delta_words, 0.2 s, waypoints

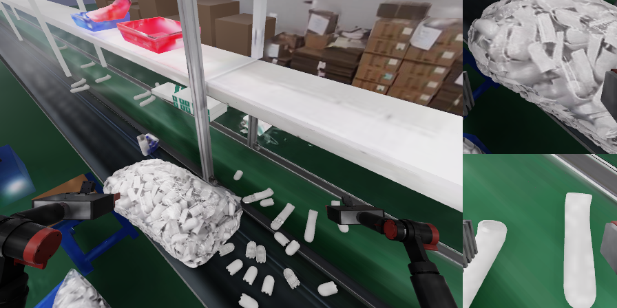R 395 706 496, 1 70 71, 100 -2 1, 70. L -383 517 410, 1 65 76, 100 1 -2, 70. Base. Camera 828, -1 66 75, 100 1 0

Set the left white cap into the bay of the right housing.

R right 0 tipaway 0 L right 0 B510500501
